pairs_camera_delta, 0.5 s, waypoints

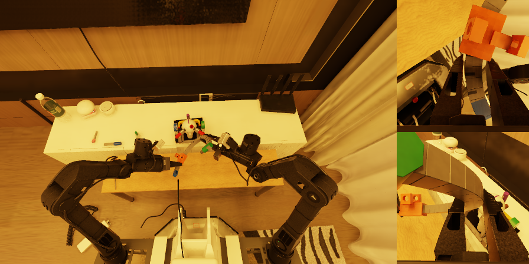R 30 26 774, -86 -42 31, 50 -81 29, 17. L -84 141 827, 84 10 53, 54 -26 -80, 21. Camera 982, 0 -45 -89

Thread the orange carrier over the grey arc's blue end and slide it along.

R: position x=+0 y=+0 z=+0 grip=-17 | L: position x=+17 y=-34 z=+14 rotation rx=+15.7 ry=+11.3 rz=+6.4 grip=-2
